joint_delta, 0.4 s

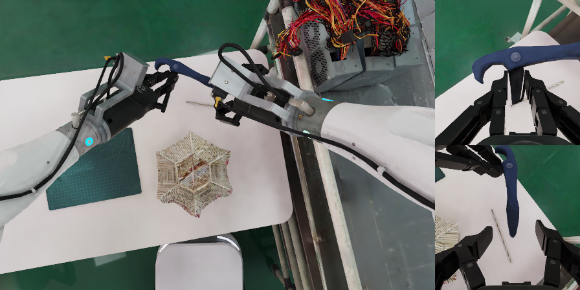R joints 109 -66 -87 55 -83 -53 52, 622 -48 306, 41 44 -80, 86 -47 18, 54. L joints -79 62 56 -54 95 36 -63, 666 72 231, 60 -51 -61, -56 -82 13, 20. Camera 452 1 865, 7 -7 -100, -1 -100 7

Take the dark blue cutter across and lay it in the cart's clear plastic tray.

R465454517404522513423501 L500500500500500500500493
